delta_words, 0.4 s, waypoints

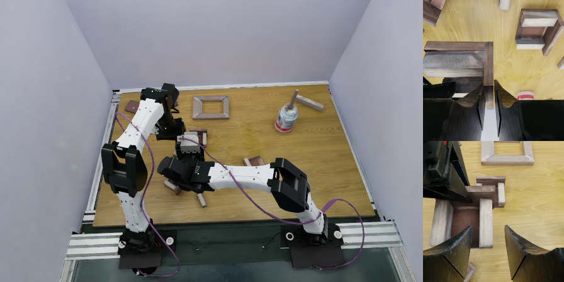R -88 796 459, 0 29 96, 100 -2 0, 40. L -126 802 511, 10 99 -1, -1 1 100, 9. Camera 970, -2 85 53, 100 2 0

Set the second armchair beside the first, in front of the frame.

R left 5 down 7 away 4 tipnear 1 ccw 1 tipleft 1 close 1 L right 0 close 5
